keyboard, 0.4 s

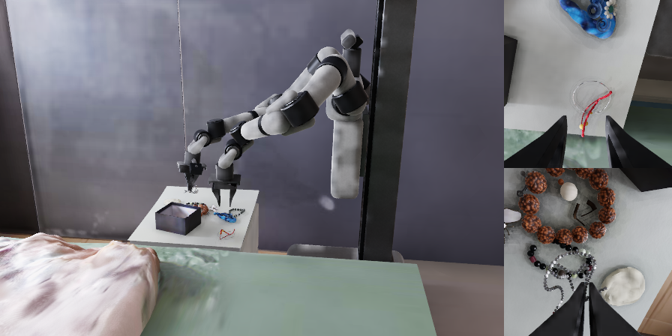R -228 760 1869, -12 98 -17, -96 -16 -24, 4. L -89 731 1668, -1 100 1, 100 1 -5, 32. Camera 833, 0 34 94, 100 0 0

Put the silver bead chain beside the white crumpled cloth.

R> a29 f7 w82 k1 e15 j4 x4
